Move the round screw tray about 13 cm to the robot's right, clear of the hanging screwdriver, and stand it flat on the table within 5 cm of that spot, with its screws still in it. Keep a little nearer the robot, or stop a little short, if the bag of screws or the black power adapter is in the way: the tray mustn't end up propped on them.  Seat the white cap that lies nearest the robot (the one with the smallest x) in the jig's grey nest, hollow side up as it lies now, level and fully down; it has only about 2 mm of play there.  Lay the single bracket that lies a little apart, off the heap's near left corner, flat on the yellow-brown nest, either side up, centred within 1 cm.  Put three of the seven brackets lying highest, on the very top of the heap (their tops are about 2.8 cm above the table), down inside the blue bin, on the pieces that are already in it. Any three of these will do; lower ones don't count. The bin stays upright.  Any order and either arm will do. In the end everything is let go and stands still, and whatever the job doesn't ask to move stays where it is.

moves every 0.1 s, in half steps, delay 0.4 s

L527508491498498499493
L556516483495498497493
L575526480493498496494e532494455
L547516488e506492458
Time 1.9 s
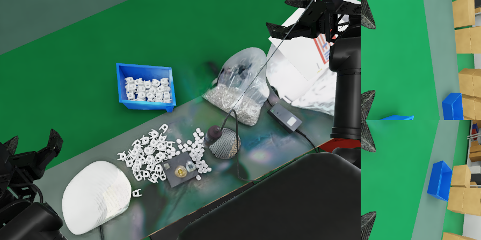C577 R566690374437556554566501575095e592651255 L397695288485559579598498519095e466655178

L549518482495500497491
L557518480495498497492
L576524478494498495493e530490459
L547516486e501488462
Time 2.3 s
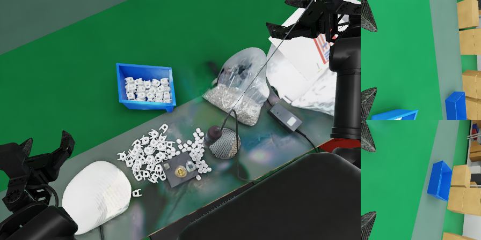C577 R566690374437556554566501575095e592651255 L406698286484561578598498521089e471654173

L547516483496500500492
L557518480494498499492
L578524479494498495494e525486463
L547514486e498488468
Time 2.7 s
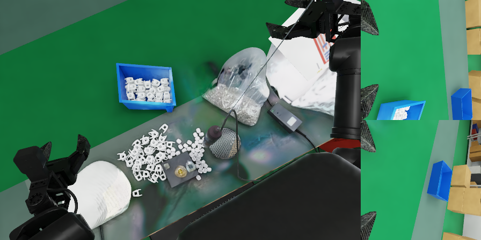C577 R566690374437556554566501575095e592651255 L416701282484564575597496523081e475653167

L547518483494500499492
L557520480492496498492
L578522479492496494494
L549514487496498496500e493488474
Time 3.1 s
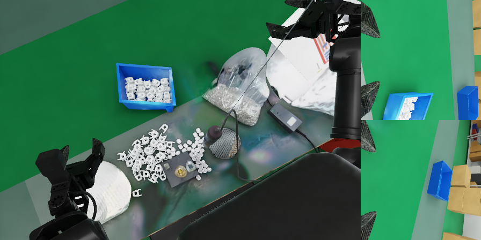C577 R566690374437556554566501575095e592651255 L427704279484566573597496525074e479651162

L549514487495498497492e484490474
L554518478491498500492
L580522480490496493494
L549514487494496495500
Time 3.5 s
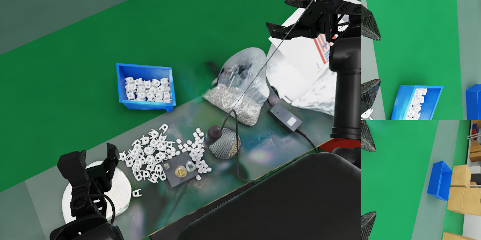C577 R566690374437556554566501575095e592651255 L437708276483570570596496528066e483649158

L548512489494498495492e493494487
L556518482490494497493e494494486
L572522478488496496494
L552514486494498495500
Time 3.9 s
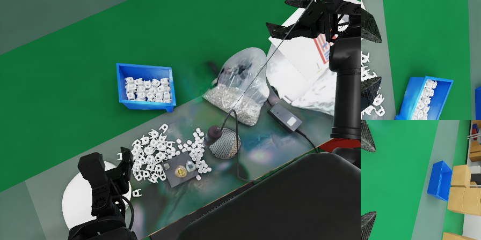C577 R566690374437556554566501575095e592651255 L448711272482574565595496531059e484647154

L549514487494496495493
L556518482488494496493e511498501
L578522479486494493495e512500504
L547514488491498495500
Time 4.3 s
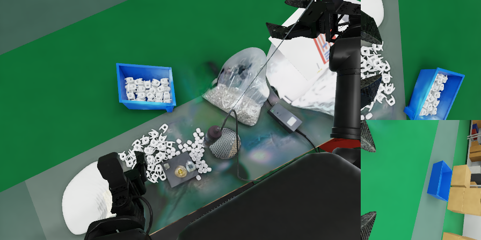C577 R566690374437556554566501575095e592651255 L458714269481578560594496535053e486646153

L547512490492496494493
L558516482488492494493e522500509
L575522480486492493494e515502510
L545514487491498495500
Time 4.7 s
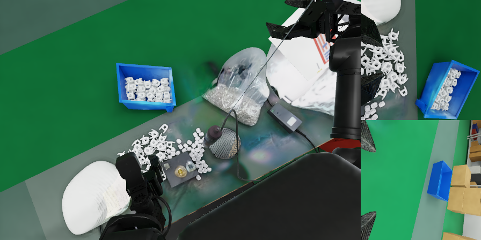C577 R566690374437556554566501575095e592651255 L469717266481583553592496539047e489645153

L547512492492496494493
L556516486488492494493
L575520484486492493495
L544512493491496495500
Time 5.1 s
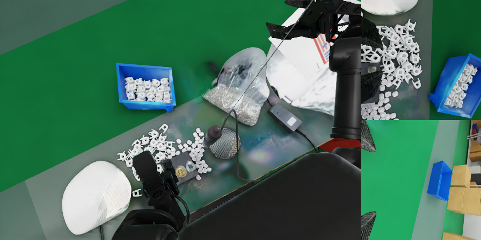C577 R566690374437556554566501575095e592651255 L478721262481587546590496544041e493645155

L545512491491496495494e489508512
L555518485487492495494e489510517
L567524482485494495495
L561524486488494494494
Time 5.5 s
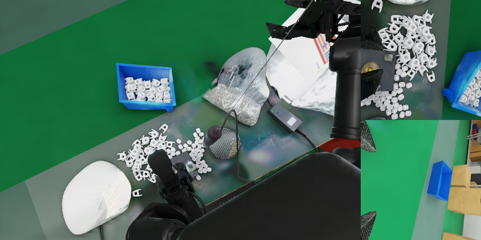C577 R566690374437556554566501575095e592651255 L490724259483592537587496549034e494646157

L556522490489494495495
L545520491491494495500e487510521
L538516495493496496500
L523518494
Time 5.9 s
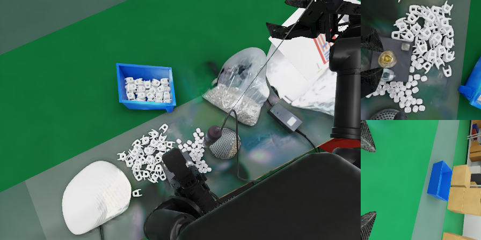C577 R566690374437556554566501575095e592651255 L501728255485595527584498554028e493648160

L519516498496498498500e482508513
L516514499e472512515
L508512502
L510512498497500501500
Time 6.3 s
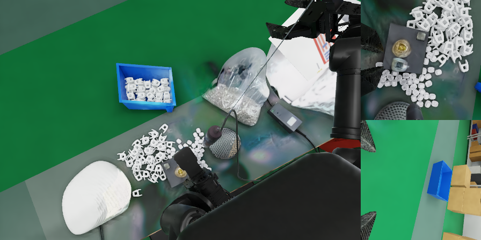C577 R566690374437556554566501575095e592651255 L509732253487597521582499557025e492649164

L510512498
L511510501498498499500e471510517
L511508501e462512517
L498506504
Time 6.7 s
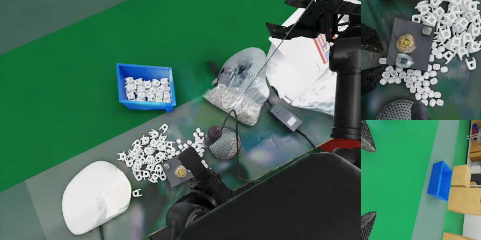C577 R566690374437556554566501575095e592651255 L512735252487597519581499558025e489651166

hold
hold
hold
hold
